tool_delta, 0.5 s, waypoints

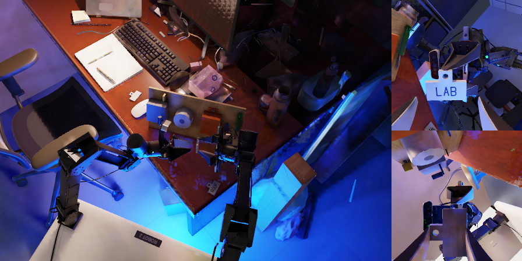R 15 1064 568, -85 32 42, -6 73 -68, 44. L -28 1072 566, 99 -15 0, -10 -67 -73, 73. Camera 1244, 0 86 51, 100 0 0

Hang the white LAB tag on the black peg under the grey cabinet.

R500500500500500500456 L499496524502500499499
